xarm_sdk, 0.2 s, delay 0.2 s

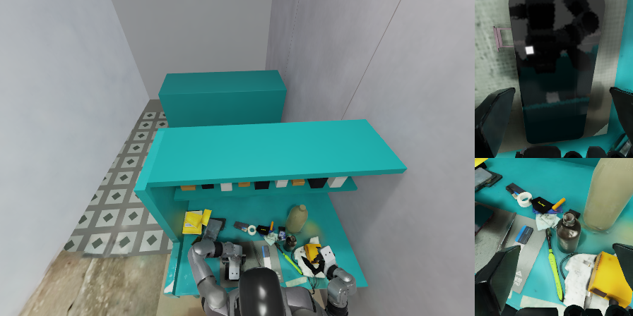R 170 -266 234, 74 34 -58, 39 -92 -5, 81. L 199 77 43, -2 13 -99, 10 99 13, 81. Camera -60 63 1131, 67 -4 -74, -6 -100 -1
right.set_servo_cartesian([170.3, -266.0, 233.6, -174.9, -54.2, 18.9])
right.set_gripper_position(850)
left.set_servo_cartesian([199.1, 77.5, 42.8, 172.6, -1.9, 174.7])
left.set_gripper_position(850)

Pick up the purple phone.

right.set_servo_cartesian([170.3, -266.1, 233.7, -175.0, -54.2, 18.9])
left.set_servo_cartesian([205.3, 73.9, 48.2, 173.1, -0.6, 174.2])
